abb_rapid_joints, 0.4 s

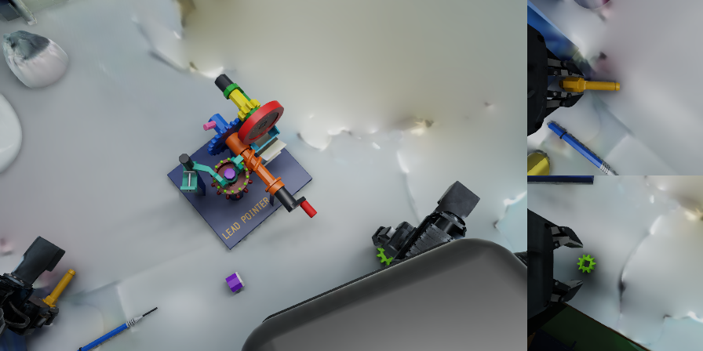R joints 10 -62 64 -135 -119 -45 -68, 131 -219 53, 0 -1 -100, -90 -44 0, 68. L joints -62 71 -110 -96 47 47 -17, 279 462 18, -4 5 -100, -78 -62 0, 27. Camera 164 42 907, 23 -9 -97, -36 -93 0
T_ROB_R: MoveAbsJ [9.7,-61.7,63.5,-135.1,-118.9,-45.2,-67.7], vmax, fine, tool0;
T_ROB_R: g_MoveTo 68.1;
T_ROB_L: MoveAbsJ [-62.0,70.8,-109.7,-95.9,46.7,46.6,-16.8], vmax, fine, tool0;
T_ROB_L: g_MoveTo 27.0;

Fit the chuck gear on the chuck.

T_ROB_R: MoveAbsJ [9.7,-60.9,63.5,-133.4,-119.4,-44.5,-66.7], vmax, fine, tool0;
T_ROB_R: g_MoveTo 68.9;
T_ROB_L: g_MoveTo 2.6;
